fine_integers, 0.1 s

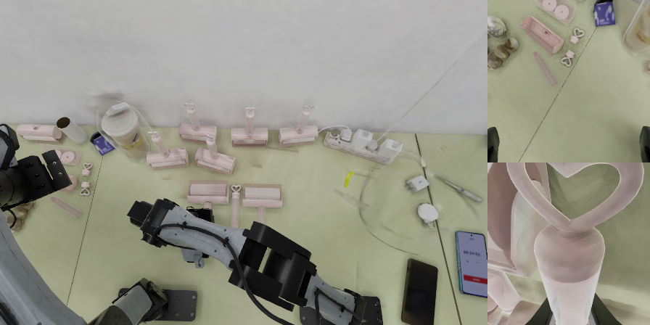R 215 118 40, 33 -27 -90, -1 96 -29, 20. L 216 410 314, 36 30 -88, 52 -85 -8, 98. Camera 57 11 811, 39 1 -92, 3 -100 0
21506,11805,4014,-818,27790,-4135,2002,21596,40951,31403,-27678,-7408,-6436,9820

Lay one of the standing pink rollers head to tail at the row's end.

21692,11879,2683,-760,27758,-3917,0,21611,40966,31404,-27687,-7395,-6435,9820
